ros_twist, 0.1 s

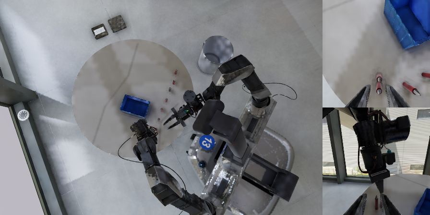R 331 74 584, 42 88 -23, 90 -43 -1, 22. L 397 174 516, 20 -3 -98, -17 -99 0, 24. Camera 313 165 1508, 9 -16 -98, -86 -51 0

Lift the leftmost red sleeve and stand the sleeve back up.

right_twist: {linear: {x: 0.000, y: 0.000, z: 0.000}, angular: {x: 0.00, y: 0.00, z: 0.00}}
right_gripper: {position: 0.021}
left_twist: {linear: {x: 0.001, y: 0.003, z: -0.024}, angular: {x: 0.02, y: 0.03, z: 0.00}}
left_gripper: {position: 0.024}
